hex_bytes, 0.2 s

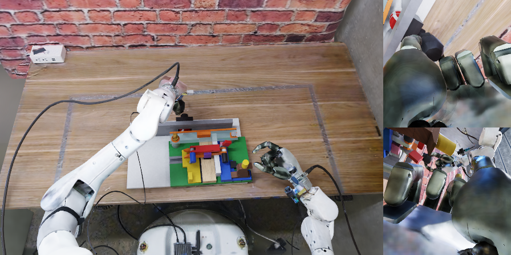R 205 930 402, -87 -49 -5, 6 0 -100, 29, tips 41 -141 240, 43 -179 240, 32 -140 150, 53 -143 142, 67 -149 120. L -51 959 619, 0 100 2, 6 -2 100, 41, tips -9 142 240, -9 195 238, 4 149 142, 22 154 132, 41 162 118. Camera 1123, 0 88 48, 100 0 0

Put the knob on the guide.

800800800800800800AD58008008008008008008008008008008008008008008008166D37D37FF80A7C7FFF800800800800800800800800800800800800800800800
